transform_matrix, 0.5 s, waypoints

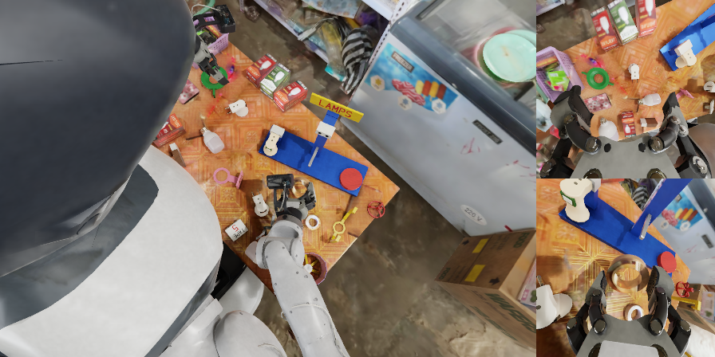R 351 -99 83, 76 37 -54, 61 -69 39, 74. L 410 297 231, 44 -16 -88, -34 -94 0, 121. Camera 128 -177 925, 20 19 -96, 71 -71 1
right matrix: 0.226 0.614 0.756 0.351 0.626 -0.686 0.371 -0.099 0.747 0.389 -0.539 0.083; gripper: 0.074
left matrix: 0.832 -0.341 0.437 0.410 -0.300 -0.940 -0.161 0.297 0.466 0.003 -0.885 0.231; gripper: 0.121

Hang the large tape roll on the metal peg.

right matrix: 0.067 0.520 0.852 0.378 0.553 -0.730 0.402 -0.085 0.831 0.444 -0.336 0.086; gripper: 0.063
left matrix: 0.831 -0.342 0.439 0.410 -0.301 -0.940 -0.162 0.297 0.467 0.002 -0.884 0.232
